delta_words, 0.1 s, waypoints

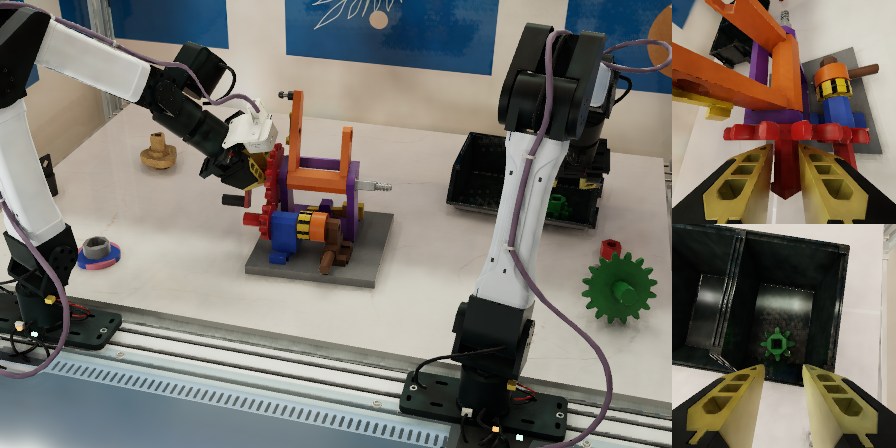R 373 672 1232, 10 86 50, 98 -1 -18, 37. L -112 635 1191, 72 68 15, -18 39 -90, 22. Camera 756, 0 52 85, 100 0 0

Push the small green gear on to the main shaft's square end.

R left 6 down 10 away 3 ccw 1 tipleft 1 open 1 L close 22
